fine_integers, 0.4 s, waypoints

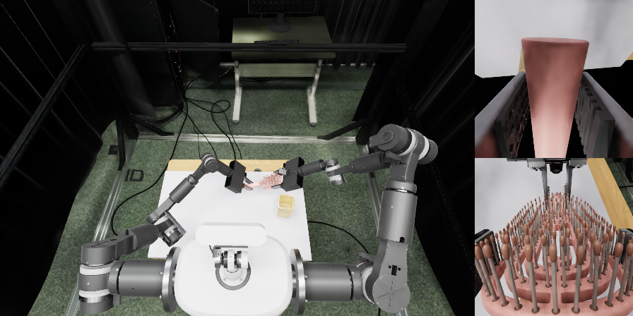R 488 -168 269, 12 70 -70, 99 -17 0, 73. L 513 -50 164, -8 -69 -72, 99 -15 3, 27. Camera -169 -39 1387, 57 4 -82, 3 -100 -3
48786,-16765,26887,-19248,-16232,-8026,7265,51283,-5011,16354,19237,16347,-7445,2684

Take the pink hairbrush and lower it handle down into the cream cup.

48785,-16767,26888,-19247,-16232,-8026,3231,51295,-5009,16298,19232,16382,-7467,5553
